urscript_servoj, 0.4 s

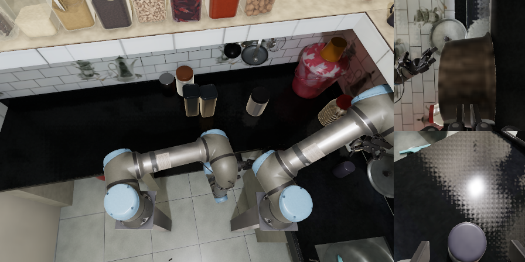R joints 24 -39 80 -100 -111 150, 274 -824 172, -54 31 -79, 49 87 0, 88. L joints 18 8 82 -268 -102 -270, 279 -320 67, 7 -100 -5, -1 5 -100, 10. Camera -126 43 1276, 46 0 -89, 1 -100 0
servoj([0.4213, -0.6785, 1.3981, -1.7528, -1.9436, 2.6125]) # right
rq_move(0) # right
servoj([0.3092, 0.1384, 1.4343, -4.6746, -1.7876, -4.7084]) # left
rq_move(225) # left

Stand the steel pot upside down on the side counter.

servoj([0.2914, 0.1415, 1.3556, -4.6012, -1.7689, -4.7086]) # left
rq_move(226) # left
